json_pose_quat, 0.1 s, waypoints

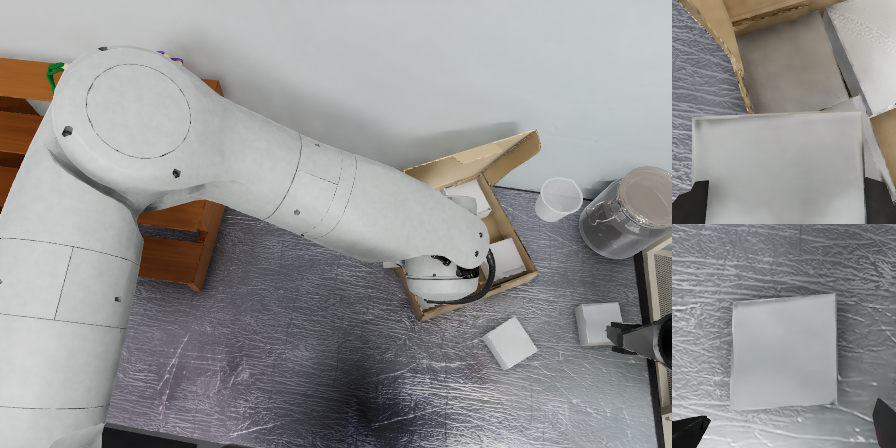R 323 -400 103, 31 4 -95, 13 -99 0, 70. L 406 -49 108, 37 8 -93, 20 -98 0, 60. Camera 106 9 815, 40 7 -91, 17 -99 0
{"right": {"position": [0.323, -0.400, 0.103], "rotation": [0.011, -0.985, -0.062, -0.159], "gripper": 0.070}, "left": {"position": [0.406, -0.049, 0.108], "rotation": [0.020, -0.976, -0.098, -0.192], "gripper": 0.060}}

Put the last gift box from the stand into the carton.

{"right": {"rotation": [0.012, -0.985, -0.063, -0.159]}, "left": {"position": [0.408, -0.060, 0.107], "rotation": [0.024, -0.975, -0.113, -0.191], "gripper": 0.055}}
